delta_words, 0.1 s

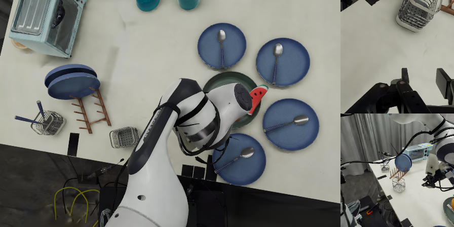R -115 753 66, -62 78 -9, -51 -31 81, 40. Camera 926, -15 98 12, 99 15 0

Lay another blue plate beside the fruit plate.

R left 35 up 22 away 21 tipaway 4 cw 3 close 1
